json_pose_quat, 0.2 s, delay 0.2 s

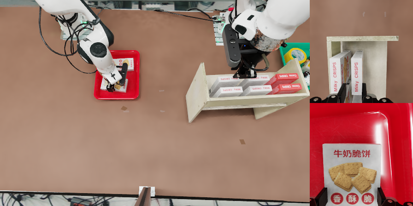R 409 -222 32, 0 0 -100, 99 -10 0, 75. L 549 303 466, 3 -1 -100, -100 -6 -3, 29. Camera 866 21 1045, -32 0 -95, -2 100 1
{"right": {"position": [0.409, -0.222, 0.032], "rotation": [0.002, -0.742, -0.670, 0.002], "gripper": 0.075}, "left": {"position": [0.549, 0.303, 0.466], "rotation": [0.007, -0.727, 0.687, -0.012], "gripper": 0.029}}

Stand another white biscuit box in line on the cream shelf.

{"right": {"position": [0.405, -0.209, 0.109], "rotation": [0.002, -0.746, -0.666, -0.001]}}
